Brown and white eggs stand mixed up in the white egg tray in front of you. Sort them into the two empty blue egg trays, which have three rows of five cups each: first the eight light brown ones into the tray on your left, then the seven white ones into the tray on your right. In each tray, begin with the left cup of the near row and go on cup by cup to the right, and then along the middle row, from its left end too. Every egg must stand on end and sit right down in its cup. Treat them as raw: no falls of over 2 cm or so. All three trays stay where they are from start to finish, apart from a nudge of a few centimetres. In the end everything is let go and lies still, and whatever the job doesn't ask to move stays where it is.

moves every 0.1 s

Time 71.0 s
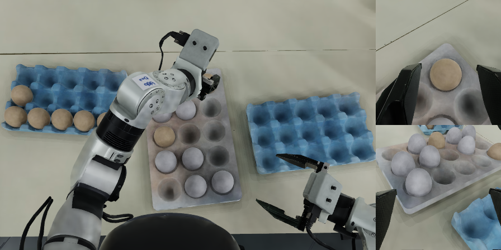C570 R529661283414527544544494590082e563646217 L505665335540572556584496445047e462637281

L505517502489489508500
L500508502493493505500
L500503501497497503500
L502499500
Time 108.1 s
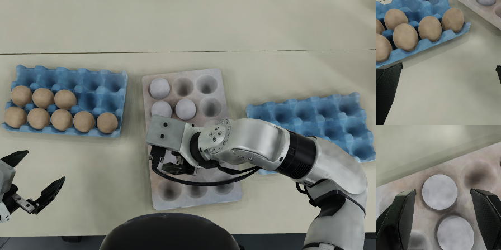C570 R484667296442581509524507597047e547631277 L432662288550549571583497444081e419601247

hold
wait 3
R499505498
R499510496
R499516496
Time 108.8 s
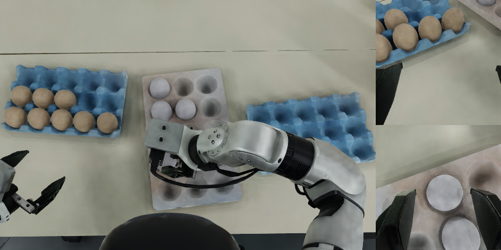C570 R483668295441581508524508597047e547631277 L432662288550549571583497444081e419601247

R500519499
R499517502
R499515503
R499509503
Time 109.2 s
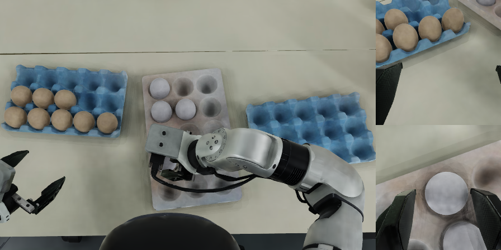C570 R483674295441581509524507597047e547634275 L432662288550549571583497444081e419601247

R500506503
R500503502
R500502501
R500502501501500500479
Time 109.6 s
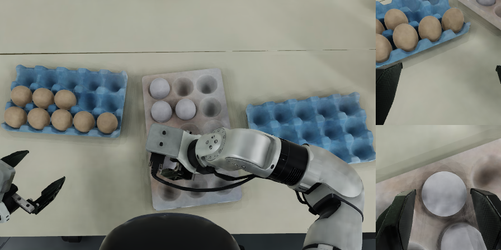C570 R483675295441581509524507597043e547634275 L432662288550549571583497444081e419601247

R500501501501500500479
R500501500500500500488
R500501500500501500489
R500501500500501500489
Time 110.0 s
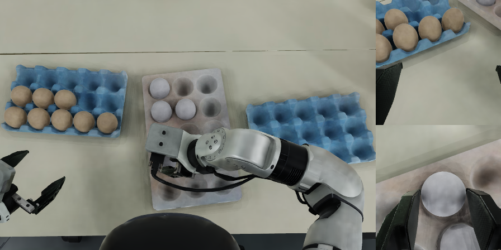C570 R483675295441580509524506597039e547634275 L432662288550549571583497444081e419601247

hold
hold
R499494501
R498487504
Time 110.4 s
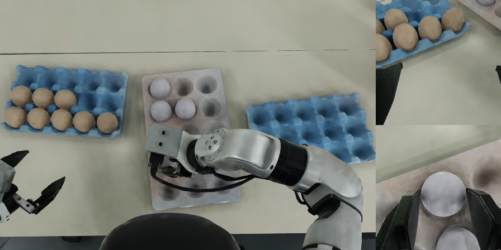C570 R483675295441580510524506597039e547635275 L432662288550549571583497444081e419601247

R498474506
R497462506
R507457502500496501490
R518456500500493501490
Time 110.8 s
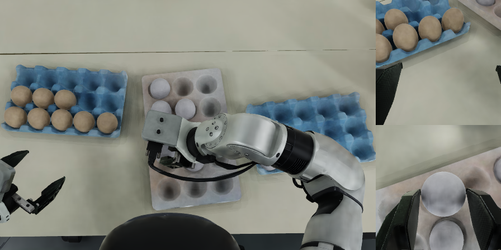C570 R484663297442581509523506597039e548627277 L432662288550549571583497444081e419601247

R543465499500493501490
R559473497500495501490
R570484500501500501490
R567491499501501502490
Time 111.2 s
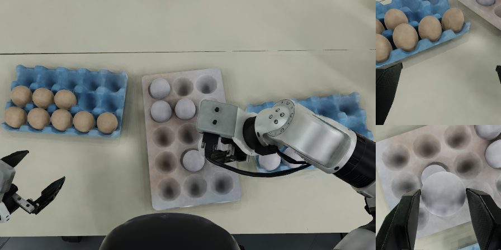C570 R507656296442581506522508597039e563617266 L432662288550549571583497444081e419601247

R566494502502504502490
R566492506504505502490
R567492508504506502490
R570492510504507502490
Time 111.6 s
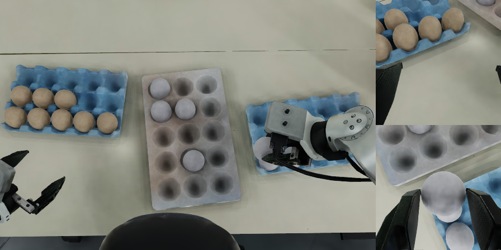C570 R531656296442581510530510595039e572612250 L432662288550549571583497444081e419601247

R571494510504509501490
R574497509504511500490
R558509507504513500490
R543519506503515500490
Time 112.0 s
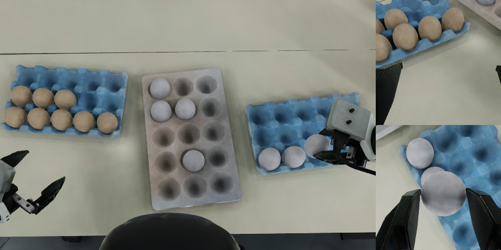C570 R553660297444581519542508590039e573610244 L432662288550549571583497444081e419601247

R522520506503515500490
R511516508503515500490
R505509505502510500490
R504503503501506500490
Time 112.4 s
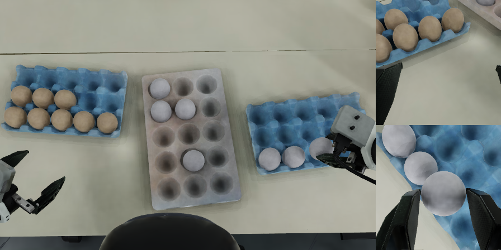C570 R556665299447580527554507584039e574611244 L432662288550549571583497444081e419601247

R504499502
R503498502
R503498501
R503497501
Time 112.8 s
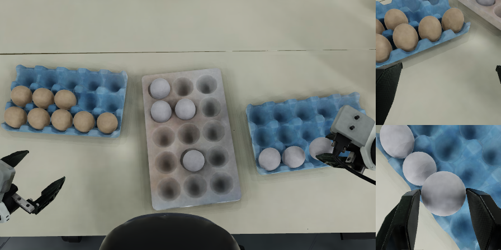C570 R556666299447580528554507584039e574611244 L432662288550549571583497444081e419601247

R503497501
R503498501
R502499501
hold
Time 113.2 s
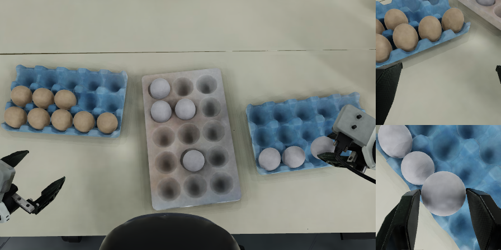C570 R556665299448580529555506583039e574611243 L432662288550549571583497444081e419601247

hold
hold
R501505499
R502511497
R501518498
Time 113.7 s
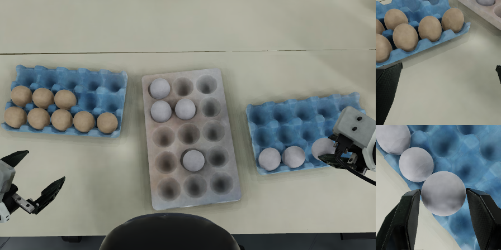C570 R557667299448580529556506582039e574611243 L432662288550549571583497444081e419601247

R499522499
R500521501
R501517500
R502511500
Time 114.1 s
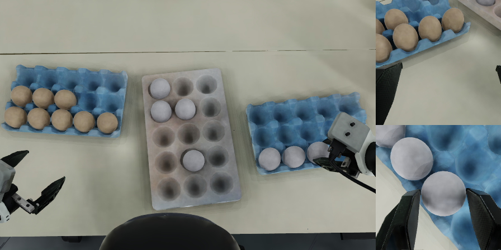C570 R557673299447580530556506582039e574615245 L432662288550549571583497444081e419601247

R501507499
R500504499500499499514
R500503499499499499508
R500503499499499499505
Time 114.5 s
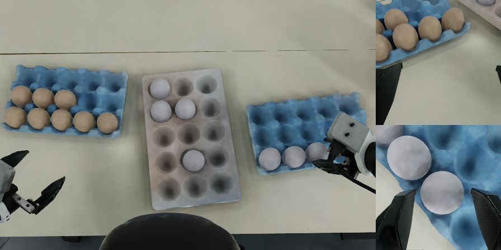C570 R557674299448580530556506582048e574616245 L432662288550549571583497444081e419601247

R499503498
R499502499
hold
hold
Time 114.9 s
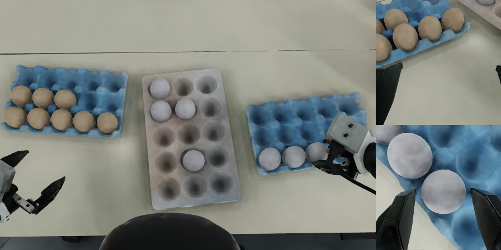C570 R557674299448580529556506583047e574616245 L432662288550549571583497444081e419601247

hold
hold
R500492501
R501485502
R501476502
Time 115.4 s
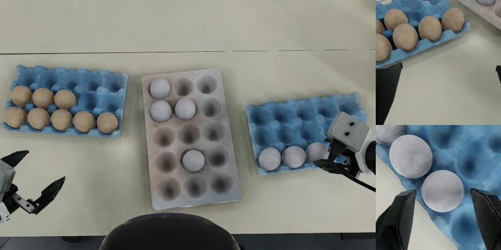C570 R558672299449581529555506583047e574615245 L432662288550549571583497444081e419601247

R500471502
R491475502502495504500
R482482503503490507500
R461489510504486508500
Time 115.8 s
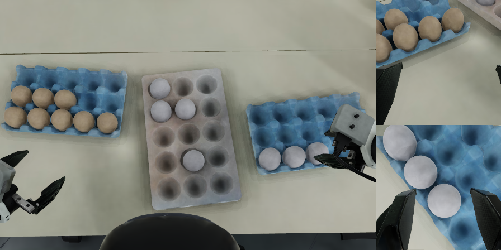C570 R554665300443578527549507587047e574613245 L432662288550549571583497444081e419601247

R446492515504484507500
R437496517503487504500
R437499517501491502500
R437500517500494500500
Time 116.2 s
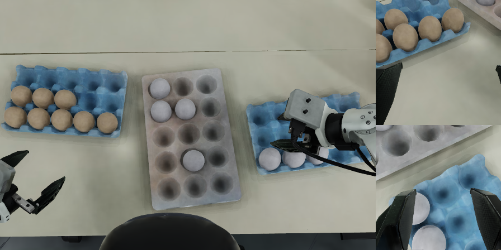C570 R531663306434572519534506594047e571619254 L432662288550549571583497444081e419601247

R437502516499496499500
R439503516499497498500
R440503517499497498500e467518538
R440504518e460516538
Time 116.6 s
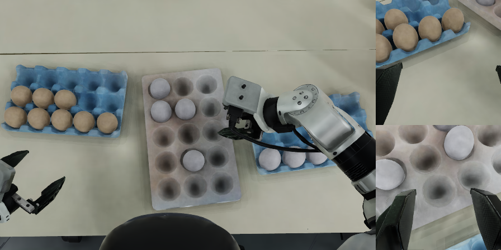C570 R507664312433573513527508596047e561624268 L432662288550549571583497444081e419601247

R442504520500501497500
R442504522501504495500
R441509521499507493500
R458509518498511491500
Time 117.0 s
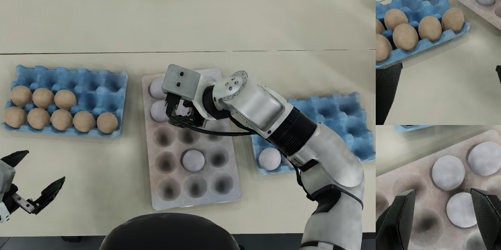C570 R485666318436576514531508595047e543627279 L432662288550549571583497444081e419601247

R473506515498513491500
R492503510499510493500
R496499505500505497500
R499496502
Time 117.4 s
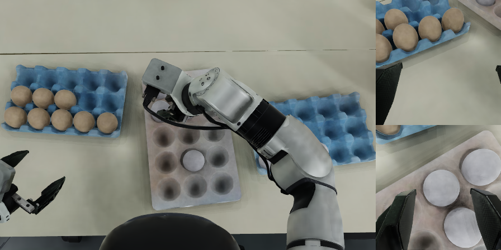C570 R482669321445581519541507591047e534627281 L432662288550549571583497444081e419601247

R496495501
R495495500
R495495500
R495495500
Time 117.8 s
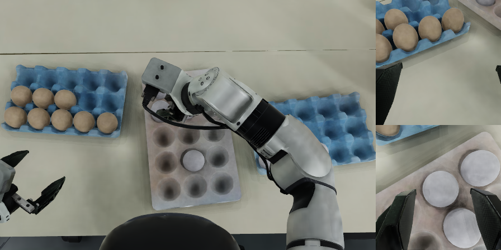C570 R481668322445581520542506591047e534627282 L432662288550549571583497444081e419601247

R496496500
R498498500
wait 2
R499505499
R498509499
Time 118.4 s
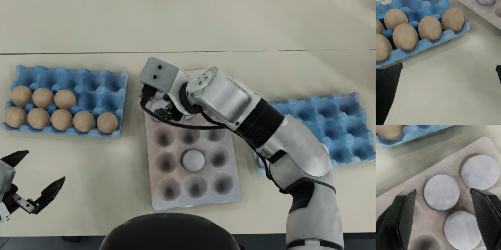C570 R480668322444580520541506591047e534627282 L432662288550549571583497444081e419601247

R498516499
R500520500
R502519501
R502516502
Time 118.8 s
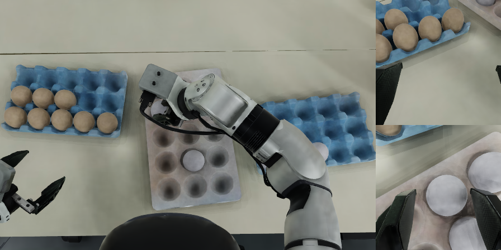C570 R479673321443580519540507591047e533629281 L432662288550549571583497444081e419601247

R502511502
R502508501
R502505501
R502504500
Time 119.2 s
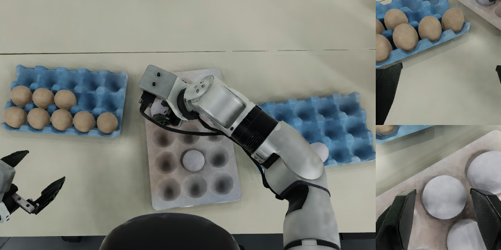C570 R479674322443580520541506591047e533630281 L432662288550549571583497444081e419601247

R502505500499500499480
R502503499499500499480
R502503499499500499488
R502503499500500499489
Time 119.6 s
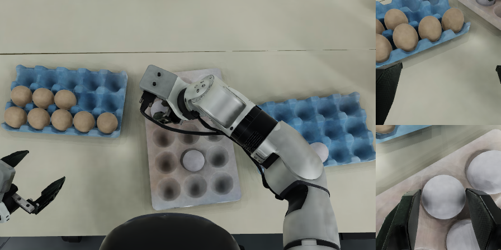C570 R479674322443580520541506591038e532630281 L432662288550549571583497444081e419601247

R502503499500500499489
R502503499
R501502499
R500495501
R499488503
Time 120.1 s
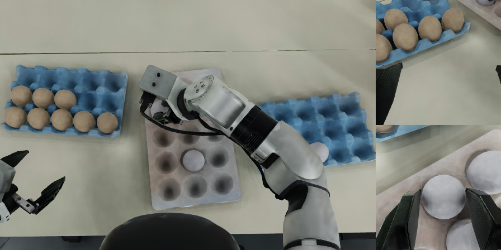C570 R480674322444581520541506591038e532629281 L432662288550549571583497444081e419601247

R500475504
R497462504
R504454500501497504490
R511453495502493507490
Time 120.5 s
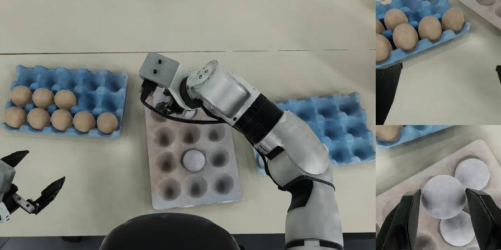C570 R483664323445581519540506591038e535624281 L432662288550549571583497444081e419601247

R532461488503493508490
R545468482503493509490
R553479478503495508490
R551485478503495508490
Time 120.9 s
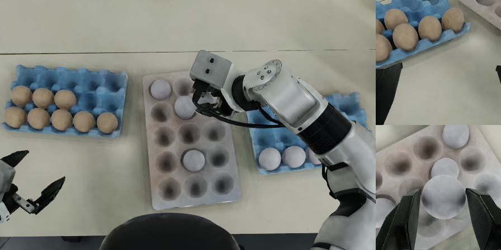C570 R503658318440578519538507592038e554621275 L432662288550549571583497444081e419601247

R550487481504497507490
R552486485504501506490
R553486486504503505490
R554487487504504504490
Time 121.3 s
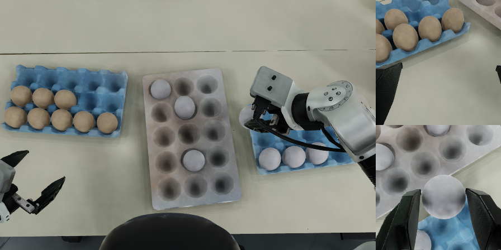C570 R525657311439577522543508590038e568619260 L432662288550549571583497444081e419601247

R555487488504504504490
R556487489505504504490e515490464
R559486491505505503490e511490469
R560485493506505502490
